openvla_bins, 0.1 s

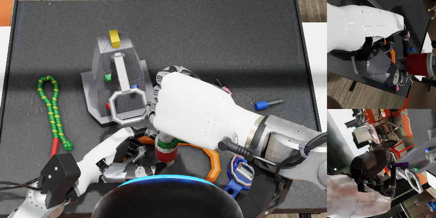R 15 -15 661, -17 -29 94, -97 -9 -20, 6, tips 5 90 179, -5 114 176, -14 82 116, -32 84 115, -51 89 116. L 1 80 784, 99 4 -10, -9 79 -61, 28, tips -3 -78 183, -12 -123 179, -21 -81 116, -38 -83 114, -56 -87 113. Camera 861, 3 -42 -91

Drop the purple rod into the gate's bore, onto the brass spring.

126 131 129 135 129 116 0 128 128 128 128 128 128 128 128 128 128 128 128 128 128 128 128 128 128 128 128 128 0 128 128 128 128 128 128 128 128 128 128 128 128 128 128 128
